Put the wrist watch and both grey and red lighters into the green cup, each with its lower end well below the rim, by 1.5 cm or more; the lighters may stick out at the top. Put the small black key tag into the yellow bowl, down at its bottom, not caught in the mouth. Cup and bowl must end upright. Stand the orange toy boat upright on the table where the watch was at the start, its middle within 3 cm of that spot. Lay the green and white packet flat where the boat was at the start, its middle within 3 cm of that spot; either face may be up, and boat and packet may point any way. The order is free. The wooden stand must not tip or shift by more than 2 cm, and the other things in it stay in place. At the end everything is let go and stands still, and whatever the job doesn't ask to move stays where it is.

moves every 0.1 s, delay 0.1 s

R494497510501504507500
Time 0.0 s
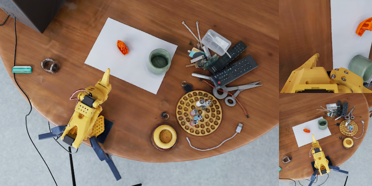C578 R474713302527584547459554427135

R488498518500508515500
R484496520499510516460
R483496519498511516460
R481497518497511515460
R479497517496512514460
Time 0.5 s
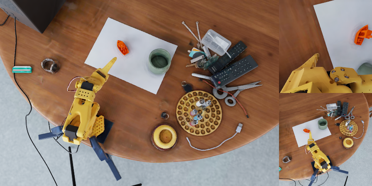C578 R466711311512589543435540435100

R477496515495513514460
R475496513493514513460
R472497511492514511466
R471497510492514510479
R470496508492515509491
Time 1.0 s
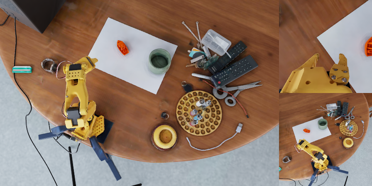C578 R452708320499593536413517453037

R468496506491515508500
R467497503491515506500
R467497501492516505500
R481499500494509502500
R481498498494509501500
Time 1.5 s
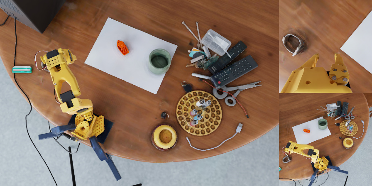C578 R435706323493597525403499477032

R474498496492514502500
R480499497495510501500
R485500496496508500500
R484500494495509500500
R484500494495508499500
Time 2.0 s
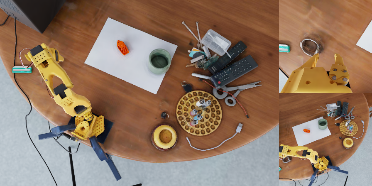C578 R424704321493598518400494495032

R488500495496506499500
R491500496497505499500
R496501497497504499500
R499505498498502499500
R501509498
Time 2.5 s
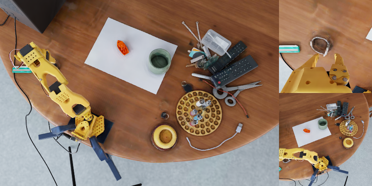C578 R418703320494599516400493504032

R502511498497500498500
R503509497497500498500
R503508498
R503508499
R503506499
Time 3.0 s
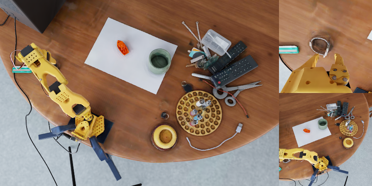C578 R418705320494599515400493504032

R503505498
R502504499
R502504499
R503504498
R503503498
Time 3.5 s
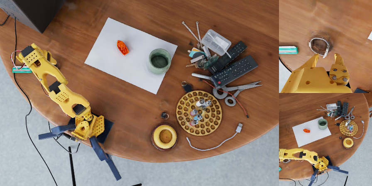C578 R418706320495599515400494504032

R502503499
R502503499
R502502499
R503503498
R503503498
R502503499
R502503499
R502503499
R503503498
R503503498
R502503499
R502503499
R502502499
R502503499
R503504498
R503503498
R502502499
R502502499
R502502499
R503512498
R504521497
R505521496497501498500
R504516497
R503513498
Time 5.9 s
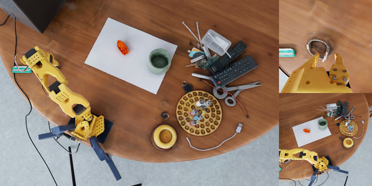C578 R419711320494599515400493504032

R503512497498500498500
R509507498498503499480
R515504499498506499480
R512503499498504499476
R506501499499502499486
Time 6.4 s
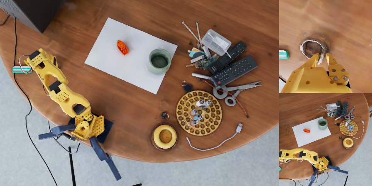C578 R421715320496599514400495506011

R503502498499501499494
R503502498499501499494
R503502498499501499494
R503491499
R502480499
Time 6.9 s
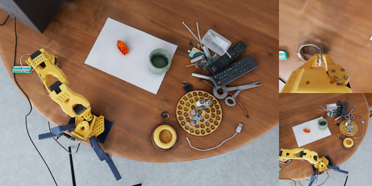C578 R422715319496599513400495507007

R501476500
R501476501
R502487500
R502495500
R503500500
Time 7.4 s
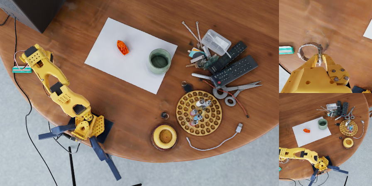C578 R421706319496599513400495507007

R503500500
R502500500
R502500500
R503500500
R503500500
R502500500
R503500500
R503500500
R502500500
R503500500
R503500500
R503500500
R503500500
R503500500
R503500500
R503500500
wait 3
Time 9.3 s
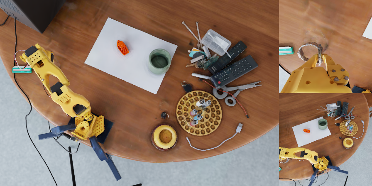C578 R422706319496599513400495508007

hold
R510497511502497500494
R520494522504493499494
R517493521504494500494
R518495518505494499494
R524495520506493498494
R525495521506494498494
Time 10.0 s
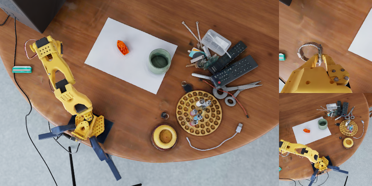C578 R432703328496598519400496497007

R525494519506493497494
R528494518506493496494
R529494517507493496494
R530494515507493495494
R531495513506494495494
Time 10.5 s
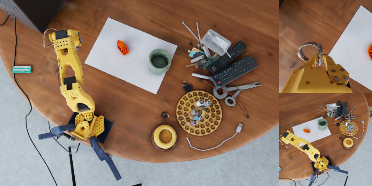C578 R447699337499596529401504484007

R532494513506495494494
R518497509504497496494
R519497506503497496494
R529495506504494493494
R536494507505495492494
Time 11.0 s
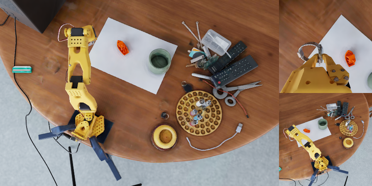C578 R461696341505593536404514476007

R519497505503497495494
R519497503502497495494
R529495502503495492494
R536494501504496491494
R520497502502497494494
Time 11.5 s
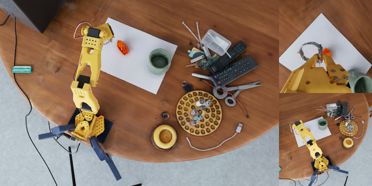C578 R476694342513590541409527470007

R520497499501498494494
R529495497501496491494
R536494495502497490494
R519496499502497494494
R519497497500498494494
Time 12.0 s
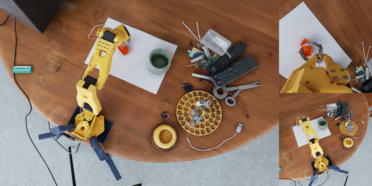C578 R490692340523587544415539466007

R529496493500496490494
R535495489500497489494
R519498495500498494494
R519497494499498494494
R527495489498497490494
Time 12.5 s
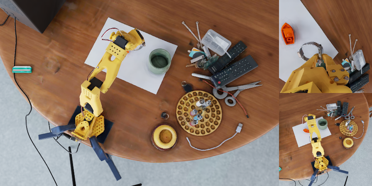C578 R502690336532584544423550461007

R533494485498498489494
R518497493499498493494
R518497491499499493494
R525496485496497490494
R530496480495499490494
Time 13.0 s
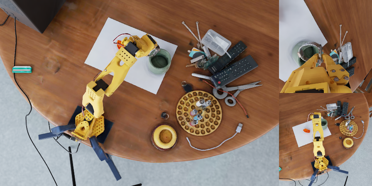C578 R515688329542581542433559455007

R517496491498499494494
R505514498
R500526501
R497526500
R498518501
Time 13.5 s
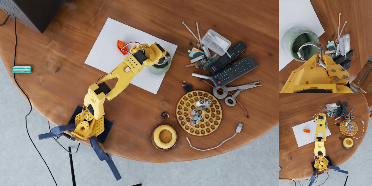C578 R521693325548578540437562453007

R499515501
R499515501
R499511501
R499509501499499500494
R500508501
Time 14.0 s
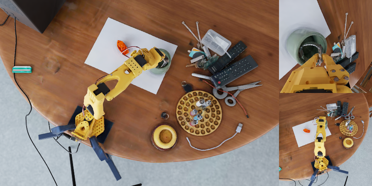C578 R521700325548578540437562453007

R500508502
R499509502
R498509502
R498510502499499500494
R498508502
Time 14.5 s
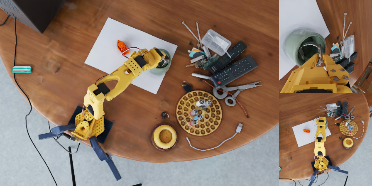C578 R521701326550576542440565454007

R498507500
R498507500
R498507500
R498507500
R498507500
R498507500
R497507500
R498507500
R498507500
R498507500
R498507500
R498507500
R498507500
R498507500
R498507500
R498506500
R499505499
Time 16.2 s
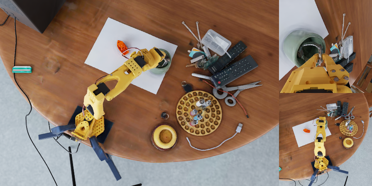C578 R522701326551575543440566455007

R499505499
R498505499
R498505499
R499505500
R499505500
R499505499
R499505499
R498506499499500501514
R497508499498499502511
R495506501499499501508
R496495505502498498500
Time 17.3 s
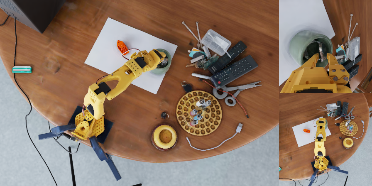C578 R520705325548578540438562452017

R494485501
R492474498
R493471495
R494471495
R498479498
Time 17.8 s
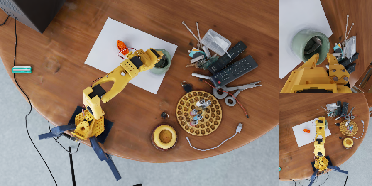C578 R517698324547579540438562451017

R501488501503500497500
R500495501
R500494501
R501493501
R501494501
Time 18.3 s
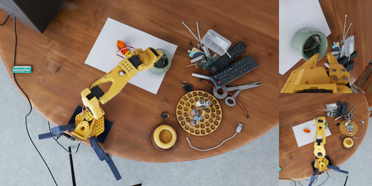C578 R517695323548578540439562452017

R500495501
R500495501
R501494501
R501493501
R500494501
R500494501
R501494501
R501494501
R501494501
R501494501
R501494501
R500495501
R500495501
R501494501
R501494501
R500495501
R500495501
R501494501
R501494501
R488496510501500505500
R475498519499500512500
R479496519500499509500
R479501515499500509519
R471502516498500511519
R473502515498500509513
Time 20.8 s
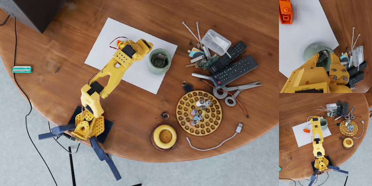C578 R506696330533587538429549449028

R474502512497501509500
R469503512495501510500
R471502512496501508500
R474501509495501507500
R476501506495501506500
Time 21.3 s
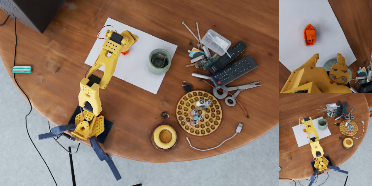C578 R491700336516595528421530447036

R480500506497501504500
R484500505498501503500
R486499504498501502500
R490498503
R496501503500500500500
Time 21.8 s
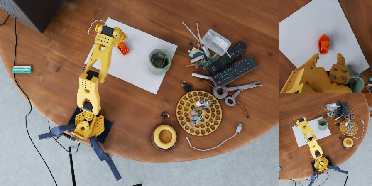C578 R482702337510598520418519446036

R499503503
R499504503
R499502502
R500503502
R501503503502501500500
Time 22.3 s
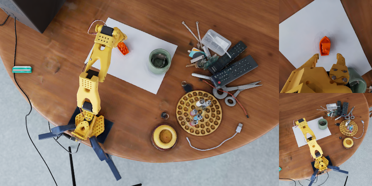C578 R481704338509598519418518446036

R501500502
hold
R500498501
R500498501
R500498501
hold
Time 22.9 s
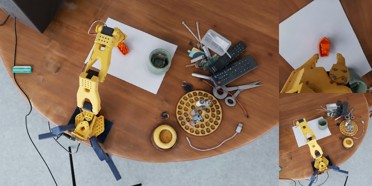C578 R481705338509598520418519446036

R500509502
R501519503499500500500
R501518501
R501516502
R501511502
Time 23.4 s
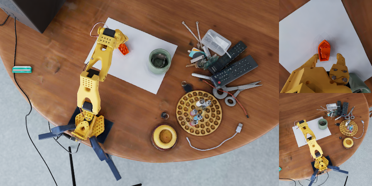C578 R482710340509598520418519447036

R501509501
R505503502500502500486
R510499502500503500486
R507497503501502499477
R504498501501501500484
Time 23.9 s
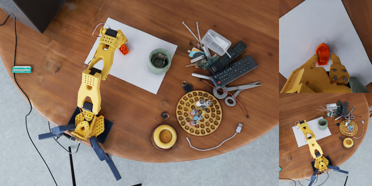C578 R483714341509598519417519447022

R500499500500500500490
R500500500500500500490
R501500500500500500490
R498484496
R496468491
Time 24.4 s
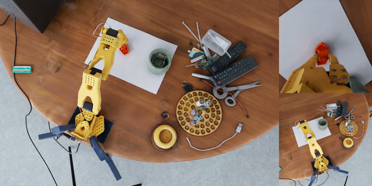C578 R484713340509598518417518448019

R498476495
R500491501
R500498500
R500498500
R500498500
R500498501
R500498501
R500498501
R501498500
hold
R485499504501494500490
R471500508501488499490
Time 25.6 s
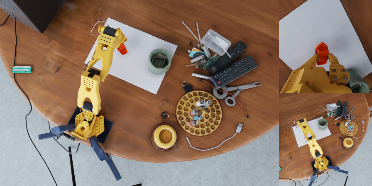C578 R482707338509598518417517447019

R469499508501487499490
R471499506500488499490
R467499505501486499490
R471499504501488499490
R472499502500488500490
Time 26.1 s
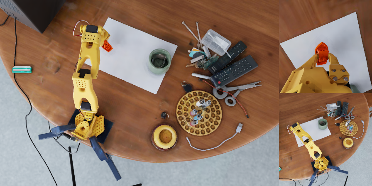C578 R466707341505598519431518430019

R467499501500486500490
R471500500501488500490
R472499497501488500490
R467499495501486500490
R471499496501488500490
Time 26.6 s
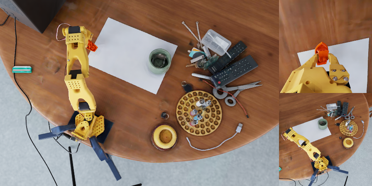C578 R451708341502598520448518416019

R473499494501488500490
R468499492501486500490
R472499493501488500490
R474499491501488500490
R470499487501486500490
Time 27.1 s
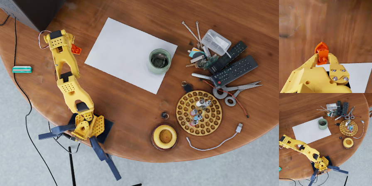C578 R436709337498598520468518407018

R474499489501488500490
R476499488501488500490
R471499484501486500490
R475499485501488500490
R480499487501490500490
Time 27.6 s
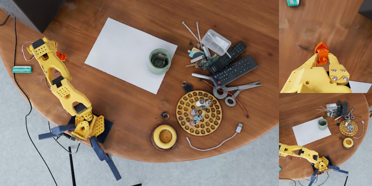C578 R422709330494598519491518402018

R481499485501489501490
R482499486501490501490
R486499489501492500490
R492498494501495500490
R497503498
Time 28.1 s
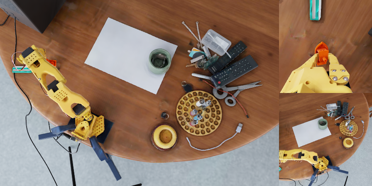C578 R413709323491598518506519402018

R499506500
R499507499
R499506499499499500490
R499507499
R499503499
